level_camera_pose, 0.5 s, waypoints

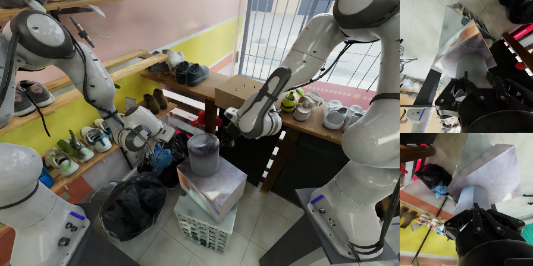R 97 658 601, -44 90 4, 15 12 -98, 0. L -94 677 576, 54 84 8, -14 -1 99, 61. Camera 624, -2 69 73, 100 2 0
R524665400456590504515512402000 L477669394554584508486499599061

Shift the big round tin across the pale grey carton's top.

R529666400456590503515511402000
